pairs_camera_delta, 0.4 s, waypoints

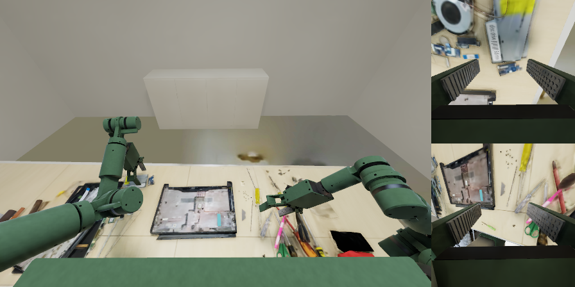R 208 262 564, -44 61 66, 90 33 29, 84. L -403 184 798, 2 74 67, -7 -67 74, 84. Base. Camera 724, -1 -75 -66

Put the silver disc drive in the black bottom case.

R: grip=+1 | L: position x=+3 y=+2 z=+12 rotation rx=-0.4 ry=+0.7 rz=+0.6 grip=+1 | base forward=+0 left=+0 turn_left=+0.0
